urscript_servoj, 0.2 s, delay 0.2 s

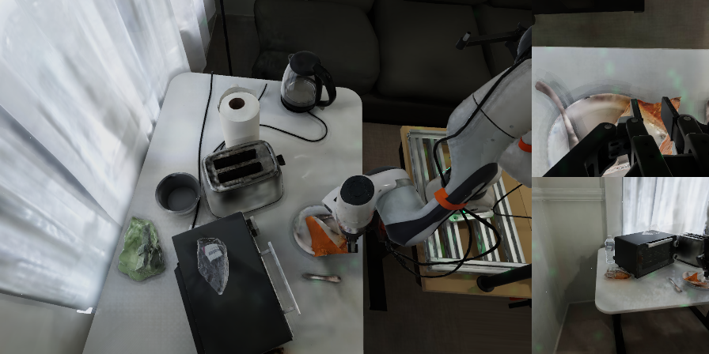R joints 37 3 -10 -148 8 141 21, 349 191 104, -20 0 -98, 2 100 -1, 24. Camera 597 503 1099, 2 -45 -89, -100 -7 1
servoj([0.6417, 0.0582, -0.1767, -2.5805, 0.1430, 2.4540, 0.3669])
rq_move(185)

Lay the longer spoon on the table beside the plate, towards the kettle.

servoj([0.5540, -0.0231, -0.2551, -2.7006, 0.0431, 2.5186, 0.2076])
